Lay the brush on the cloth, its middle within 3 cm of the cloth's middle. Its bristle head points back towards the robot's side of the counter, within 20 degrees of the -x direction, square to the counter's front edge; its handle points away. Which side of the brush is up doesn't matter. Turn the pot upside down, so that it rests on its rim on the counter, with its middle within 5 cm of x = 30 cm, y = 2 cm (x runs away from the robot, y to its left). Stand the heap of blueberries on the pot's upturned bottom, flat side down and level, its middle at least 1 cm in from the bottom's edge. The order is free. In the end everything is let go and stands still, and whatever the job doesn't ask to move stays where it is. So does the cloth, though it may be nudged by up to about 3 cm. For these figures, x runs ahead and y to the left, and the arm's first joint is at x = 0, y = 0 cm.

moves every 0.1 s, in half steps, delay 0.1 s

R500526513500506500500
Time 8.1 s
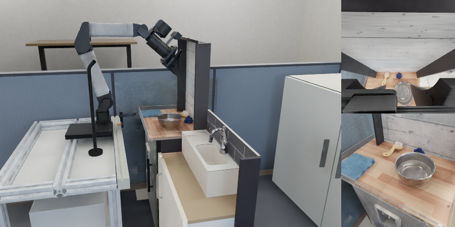C518 R511558579573567512516500401073

R502550526500512500500
R494582536499516504484
R487612534498522512484
R487614527497526514500
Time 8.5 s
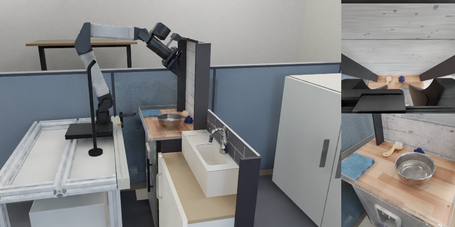C518 R513563586577562511513501401051

R490614524497528514495
R492622525496528513487
R490628524496528513500
R485610514493524515500
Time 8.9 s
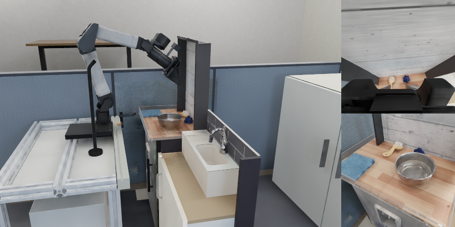C518 R514575593578562505504503400047

R484606511493524515500
R488604517494526511500
R486614523494526511500
R481606513492522512500
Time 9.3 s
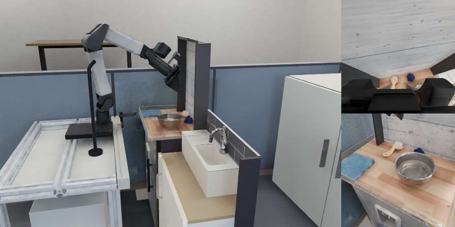C518 R514584598578563499495503400046

R480596504492520510500
R483582501493518508500
R482580503493516508500
R479578499492514510500
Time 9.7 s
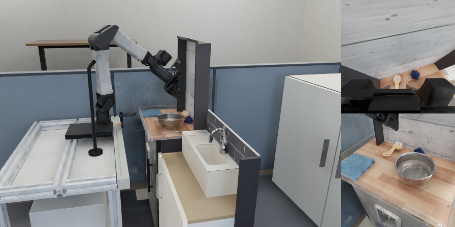C518 R515594602577563492487504401046

R478570495492512510500
R479562493492510510500
R479558493492508510500
R479558493491508509500
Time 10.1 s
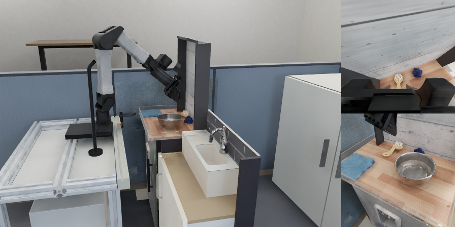C518 R515598604576564489483504402046

R480556496491506508500
R482556496491506508500
R481552494493506508500
R478548489492506510500
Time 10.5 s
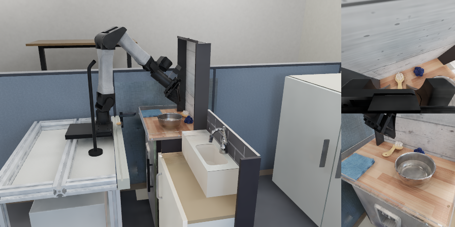C518 R515601605576564487481504402046

R480540489493504508500
R480538489491502508500
R480538489491502508500
R480538489491500508500
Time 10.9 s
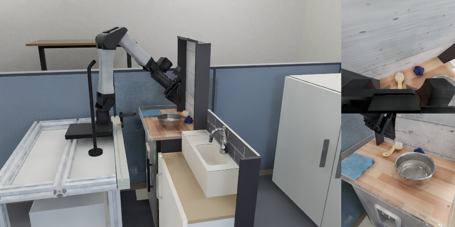C518 R514602605575564486479504402046

R481534487493500508500
R487524489494500506500
R495510496
R498504499
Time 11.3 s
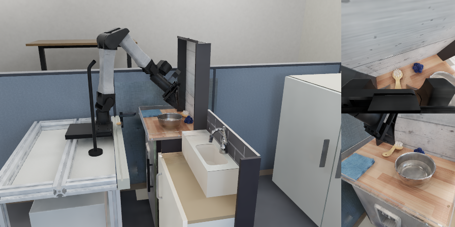C518 R513606604573566484479500402046

hold
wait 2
R503514499
R506526500
R506522500
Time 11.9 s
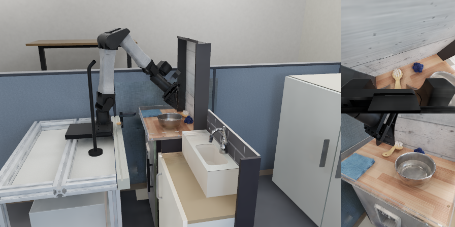C518 R513608604573566484479500402046

R505524497
R509520499
R509520497
R506520494
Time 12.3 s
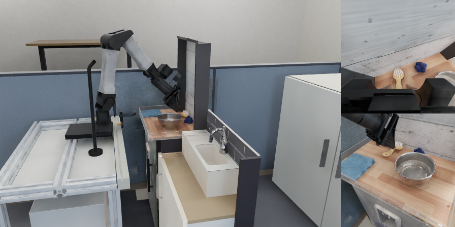C518 R513611604573566484479500402046

R506518496
R506518496
R506516496
R504514495
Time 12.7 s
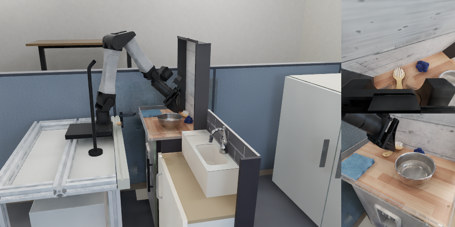C518 R514614605573566484479499402046

R503510497
R503506497
R503502497
R505500497500500500495
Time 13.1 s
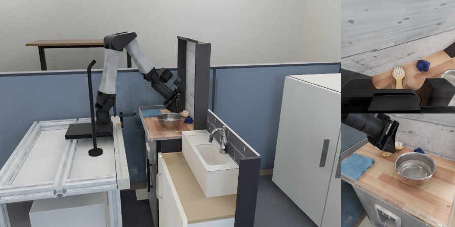C518 R514616605573566484479499402046

R505500497503500499495
R505500497503500499490
R501500496500500500490
R499502497499498502490
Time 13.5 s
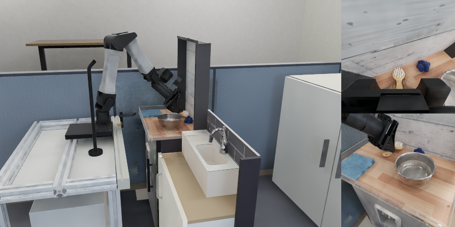C518 R514615604574566484479500402024

R500500500499498502490
R500500500500498500490
R500500500500500500492
R499500502502500501495
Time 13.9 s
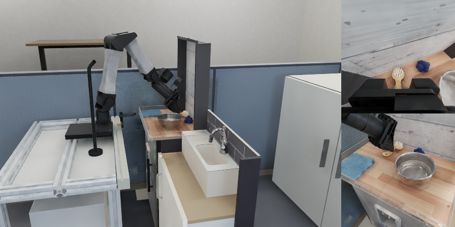C518 R514616604573566484479499402017

R499500502502500501492
R500500500502500501495
R500500500502500501495
R499500502500500500505
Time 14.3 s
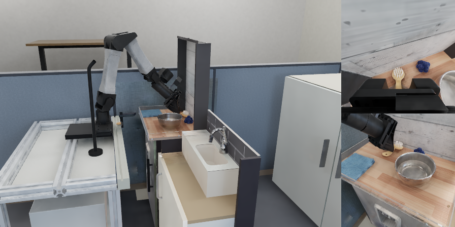C518 R514616604573566484479499402016

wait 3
R496480501
R494460500
R489442503503492499500
R498424512506486494500
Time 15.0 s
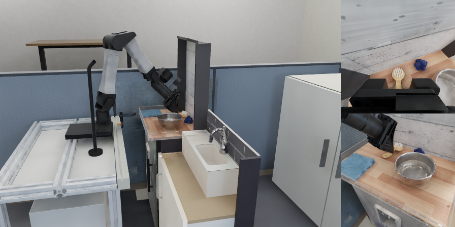C518 R512615603571568483480496402008

R498424518508474490500
R490438518505464491495
R481462513502454494495
R500500500500500500500
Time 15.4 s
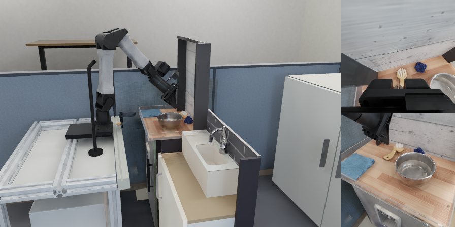C518 R510607605574567496494501400000

R500500500500500500500
R506496502
R509482503503502492500
R509482505503502492500
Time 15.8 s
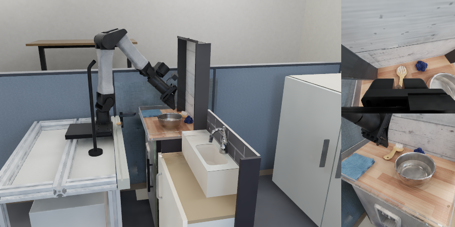C518 R509609604572569496495500400000

R509482503502502494508
R509482499501502496508
R509480499503502499519
R509478497502502501514
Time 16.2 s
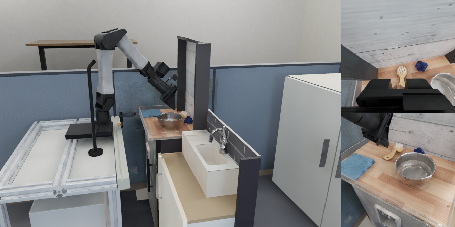C518 R508609604572570496495499400014

R516472497504502501521
R521464501506502500513
R526458504509502499515
R525458506509502499505
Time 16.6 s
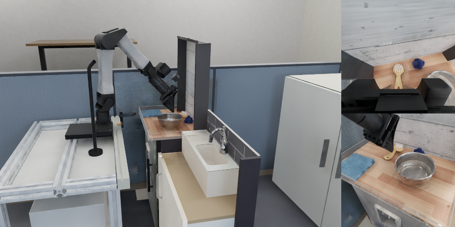C518 R508610601567574493493497400038

R525458508507502498500
R525460508507500498500
R524462510508500494500
R522468511506500494500
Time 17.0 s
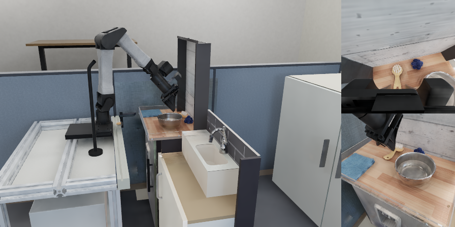C518 R509608600564576494492498400042

R517470512504500493500
R517470512504500493500
R519470513505500491500
R518472510505500491500
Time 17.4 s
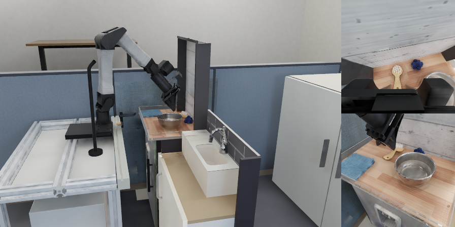C518 R510607601565576494493499400042

R511482506504500495500
R507486504
R505490504
R502494501
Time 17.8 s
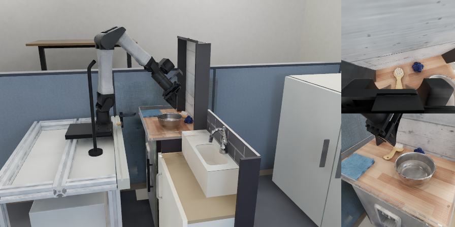C518 R511605601566575496493501400042

hold
hold
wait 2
R503516499
R505530497497500501500
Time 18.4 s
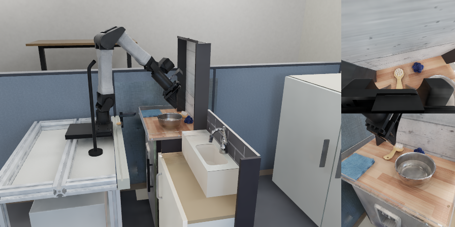C518 R511604602567574496493501400042

R504546493496500505500
R496562488492500512500
R490570486491498514500
R487566487491498514500
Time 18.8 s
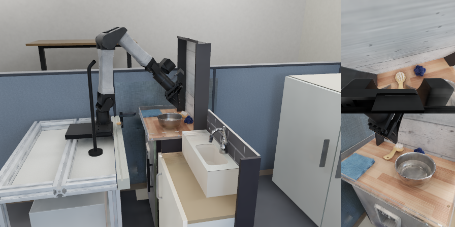C518 R514606602569573497492503400042

R485556487492498512500
R480558485489498513500
R482560485489498513500
R480562485489498513500
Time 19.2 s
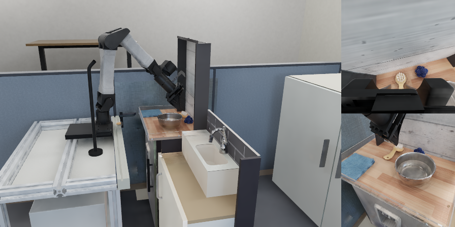C518 R515608603569572497492504400042

R478562484491498514500
R478556484492498512500
R475558481491498514500
R471558480489498513500
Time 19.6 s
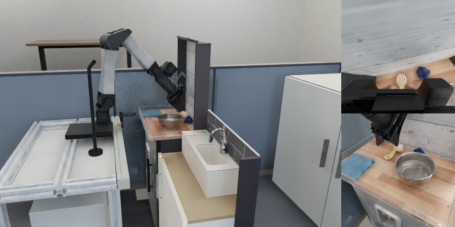C518 R516609603569572498493504400042

R469558479489498515500
R470554482489500513495
R472552482489500513495
R472552482489500513490
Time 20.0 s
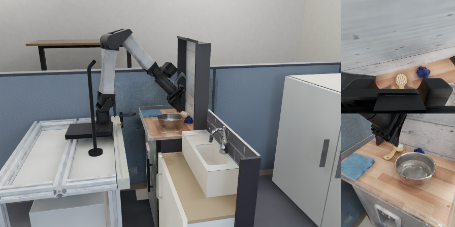C518 R516610603569572498493504400033

R472552482489500513490
R476542484492500512495
R487522489494500506490
R492514493497500503490
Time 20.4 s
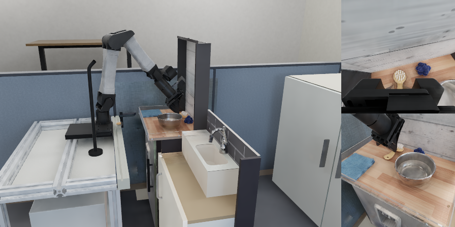C518 R514615601566575495493500400019

R493512496497500503491
R493508496499500504495
R496504499499500502494
hold
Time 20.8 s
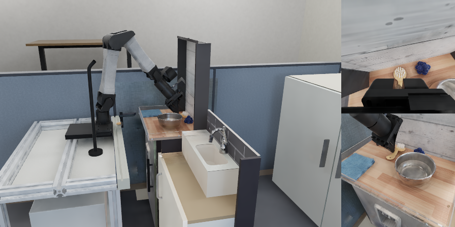C518 R513616601565576495492499400000

hold
R498502499499500502496
hold
hold
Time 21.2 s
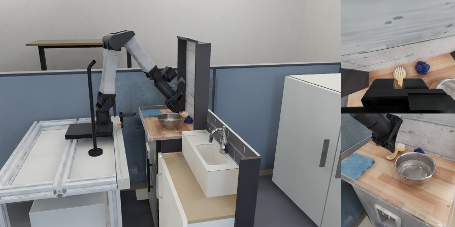C518 R513616601565576494492499400000

hold
hold
R500500500500500500505
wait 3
R500484500
R500468500
R501452503503500499514
R508438507504500495510
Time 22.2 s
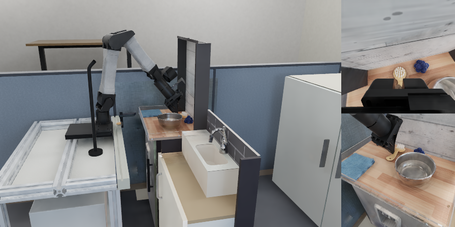C518 R510616599561579492493495400004

R521430513508498488522
R535418522513500481512
R540416526513500479525
R540418526513500479514
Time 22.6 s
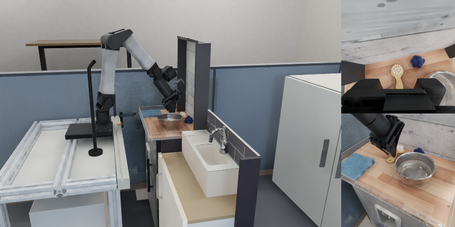C518 R508614598557581490493493401034

R539426523513500479508
R537430523513500479500
R537434523513500479500
R537436523513500479500
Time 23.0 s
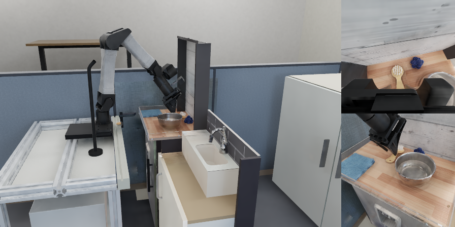C518 R508613598558581490493493400042

R537436523511500478500
R537436523511500478500
R537436521511500478500
R532446517510500482500
R520468509506500489500
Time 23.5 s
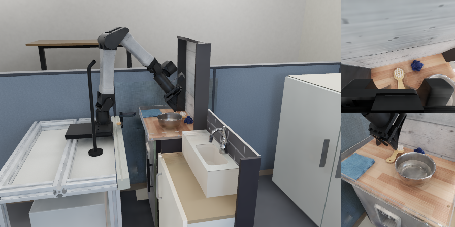C518 R511607600562578493493497400042

R506492502
hold
hold
hold
hold
hold
R498504499
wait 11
R497516491500492506500
R496530482499486510500
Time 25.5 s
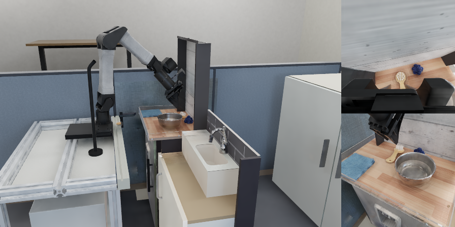C518 R513604601565576495494499400042

R492544480500482513500
R483558482499480516500
R475564487496480518500
R475554492497484516500
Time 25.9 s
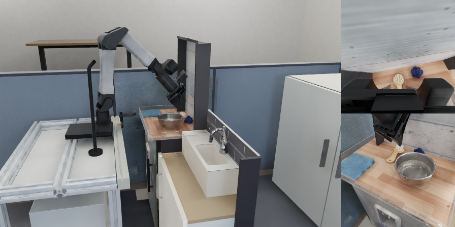C518 R515608598564577499500499400042

R478546497498490512500
R482540498499494508500
R482542496499496508500
R481540494499496510500
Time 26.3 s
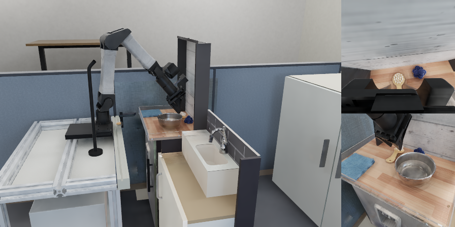C518 R514612598563578501503499400042

R481540494499496510500
R483538494499496508500
R481536494499498508500
R479534493499498510500
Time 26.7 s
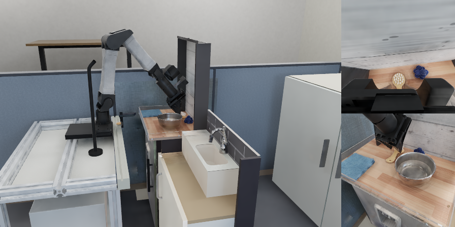C518 R514614598563578502504499400042

R481528494499498510500
R483524494499498508500
R485524495499498508500
R483524494499498508500
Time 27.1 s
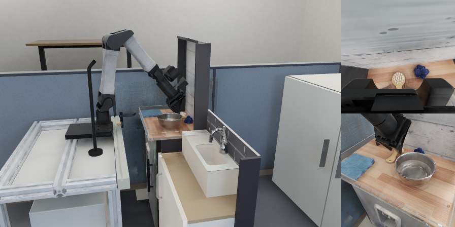C518 R514615598562579502504499400042

R485520495500498506500
R490512499
R497504501
hold
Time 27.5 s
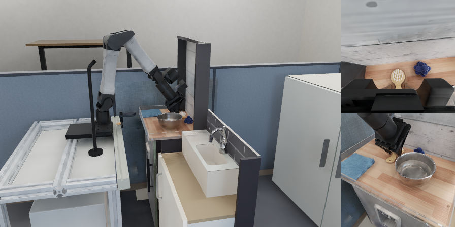C518 R512618597560580502505499400042

hold
R498498499
R496496501
R496496501500502500495
R496496501500500500495
R496496501500500500490
R496496499500502500490
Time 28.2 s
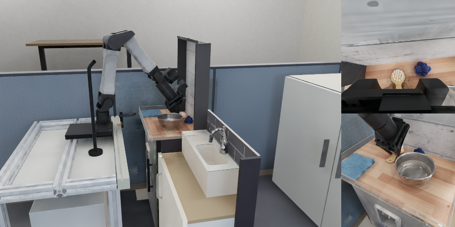C518 R512618598559580502505499400034

R496496501500502500495
R496496499500502500490
R497496501500500500490
R498496499500500500491
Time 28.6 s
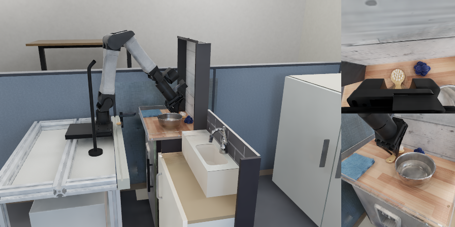C518 R512618597559581502505499400017

R498496499500502500492
R498496499500502500495
R498496499500502500493
R501496498500502500505
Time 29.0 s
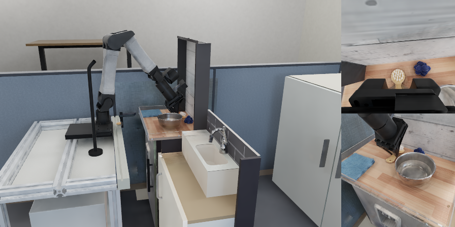C518 R512618597559581502505499400016

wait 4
R502496501
R502498501
R504498499
R504496499
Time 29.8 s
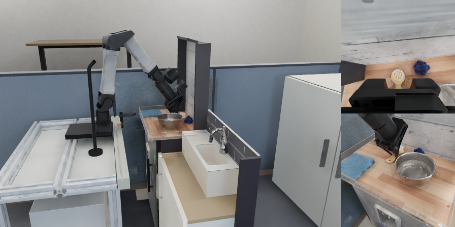C518 R511618597559581501504499400016

R504498501
R504498501
R504498501
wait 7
R502488501
R502480501
R501456503
R505436504
R512410508505496491500
R516398514506494489500
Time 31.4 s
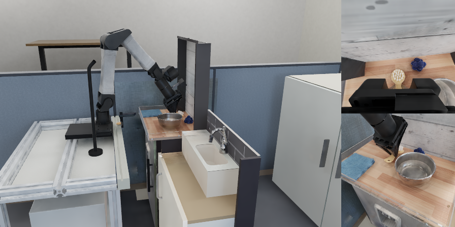C518 R509612596556583500504497400016

R507410517505484491500
R500428519504474493500
R486456523504460495500
R478476528503450497500
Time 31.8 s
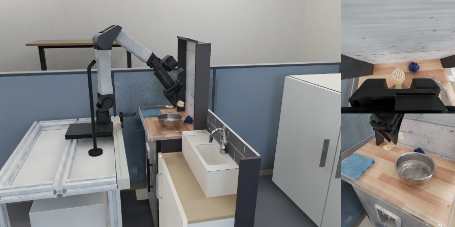C518 R509601597559581504511497401016

R469490530503442499500
R460504527501438503500
R452514524501436504500
R451514526501436504500
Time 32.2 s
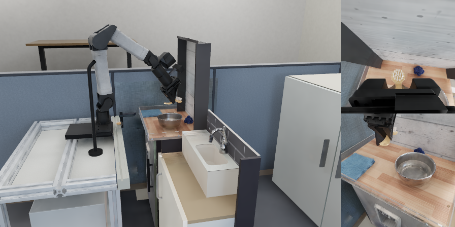C518 R505599601556580520536498407016

R451512528501434503500
R451510528501434503500
R449512525501434503500
R448514525501434503500
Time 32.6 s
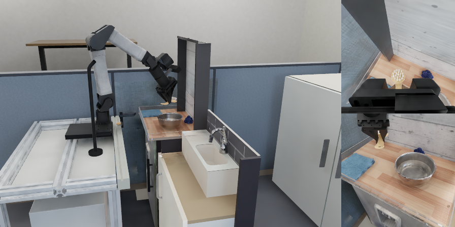C518 R500600605548581535561498421016

R448514523501436503500
R448512523504436501500
R448510523504436501500
R448510525504434501500
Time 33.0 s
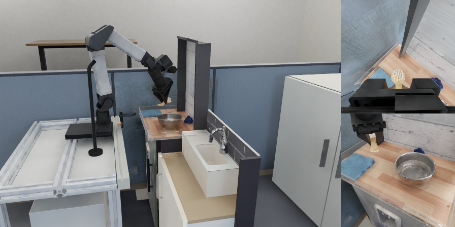C518 R493601608535582546581499442016

R450510523504436501500
R454508525504436499500
R458508526506438500500
R461506529507438498500
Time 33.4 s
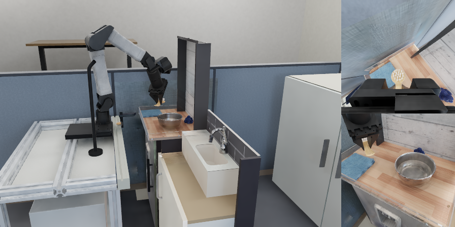C518 R486603609519582553594500466016

R464506532507438498500
R468504534507440498500
R472500535508442496500
R476500534508446496500
